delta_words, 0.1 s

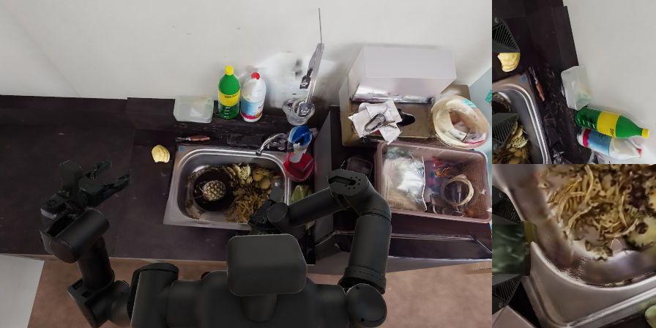R 77 1317 233, -2 100 -5, 88 -1 -48, 57. L -389 948 358, 36 56 74, 91 -4 -41, 71. Camera 1329, 1 93 37, 100 -1 0

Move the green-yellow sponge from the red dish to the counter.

R up 1 tipaway 0 close 13 L close 1
